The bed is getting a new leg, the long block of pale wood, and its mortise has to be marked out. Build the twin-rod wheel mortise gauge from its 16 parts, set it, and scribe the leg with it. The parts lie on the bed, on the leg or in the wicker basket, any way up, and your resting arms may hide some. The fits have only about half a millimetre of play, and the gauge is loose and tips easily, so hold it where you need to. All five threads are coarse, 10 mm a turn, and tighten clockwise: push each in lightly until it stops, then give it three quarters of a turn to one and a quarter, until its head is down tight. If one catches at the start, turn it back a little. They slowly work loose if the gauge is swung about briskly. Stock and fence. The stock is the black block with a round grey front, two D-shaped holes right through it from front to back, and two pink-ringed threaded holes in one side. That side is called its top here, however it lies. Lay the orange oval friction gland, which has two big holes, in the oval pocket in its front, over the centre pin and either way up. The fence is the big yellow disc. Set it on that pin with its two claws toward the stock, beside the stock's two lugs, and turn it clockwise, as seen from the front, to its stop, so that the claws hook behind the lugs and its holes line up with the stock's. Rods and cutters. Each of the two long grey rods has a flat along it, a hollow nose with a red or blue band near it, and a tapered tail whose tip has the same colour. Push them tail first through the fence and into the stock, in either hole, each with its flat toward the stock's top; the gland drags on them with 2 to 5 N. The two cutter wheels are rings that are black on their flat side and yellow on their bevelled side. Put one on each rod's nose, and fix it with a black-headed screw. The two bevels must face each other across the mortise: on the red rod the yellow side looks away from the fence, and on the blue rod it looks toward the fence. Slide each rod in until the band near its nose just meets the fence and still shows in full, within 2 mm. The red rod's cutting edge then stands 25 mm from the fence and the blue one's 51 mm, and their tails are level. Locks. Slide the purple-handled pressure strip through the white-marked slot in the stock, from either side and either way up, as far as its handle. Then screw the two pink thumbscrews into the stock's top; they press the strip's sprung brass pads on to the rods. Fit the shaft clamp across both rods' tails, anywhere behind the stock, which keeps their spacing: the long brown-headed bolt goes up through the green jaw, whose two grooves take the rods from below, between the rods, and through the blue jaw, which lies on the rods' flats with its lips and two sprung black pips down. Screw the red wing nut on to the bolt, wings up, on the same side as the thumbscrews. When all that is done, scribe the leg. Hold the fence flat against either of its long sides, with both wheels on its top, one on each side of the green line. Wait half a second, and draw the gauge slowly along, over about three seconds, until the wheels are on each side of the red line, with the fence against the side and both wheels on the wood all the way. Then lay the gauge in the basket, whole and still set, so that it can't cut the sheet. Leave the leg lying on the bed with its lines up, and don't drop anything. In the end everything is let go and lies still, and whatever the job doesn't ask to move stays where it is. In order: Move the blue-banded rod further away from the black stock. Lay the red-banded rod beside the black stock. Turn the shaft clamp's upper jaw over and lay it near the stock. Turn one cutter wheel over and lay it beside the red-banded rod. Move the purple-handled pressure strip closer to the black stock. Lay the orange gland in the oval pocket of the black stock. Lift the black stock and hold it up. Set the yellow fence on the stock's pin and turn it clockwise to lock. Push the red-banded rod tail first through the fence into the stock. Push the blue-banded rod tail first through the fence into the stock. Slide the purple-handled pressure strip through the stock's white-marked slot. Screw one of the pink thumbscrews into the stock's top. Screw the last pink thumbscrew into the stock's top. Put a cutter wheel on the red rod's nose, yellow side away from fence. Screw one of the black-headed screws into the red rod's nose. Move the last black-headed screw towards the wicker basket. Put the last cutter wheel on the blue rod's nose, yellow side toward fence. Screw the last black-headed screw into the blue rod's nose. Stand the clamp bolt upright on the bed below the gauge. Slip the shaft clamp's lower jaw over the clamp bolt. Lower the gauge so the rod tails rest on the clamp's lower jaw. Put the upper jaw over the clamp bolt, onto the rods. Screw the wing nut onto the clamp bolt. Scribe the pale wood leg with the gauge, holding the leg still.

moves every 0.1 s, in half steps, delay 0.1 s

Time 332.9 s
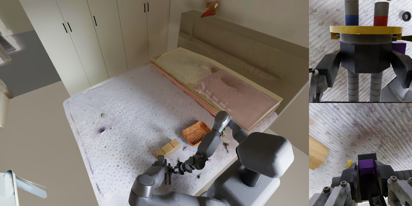C548 R538839368456589514497514401030e627738423 L525838368523593529597478495064e484700291

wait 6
R508480498
R518462495
R528454494
R534458495
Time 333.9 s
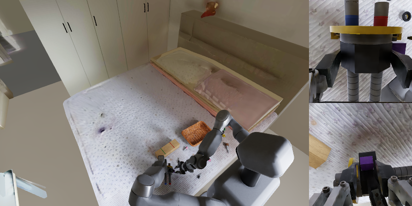C548 R541834368456589514497514401030e629736424 L525838368523593529597478495064e484700291

R550482508498500503506 L503476499507500488490
R562502518498502506506 L507452500517500477490
R551512513499502502505 L496466500512498484490
R552518507497502501500 L498468499511498486490
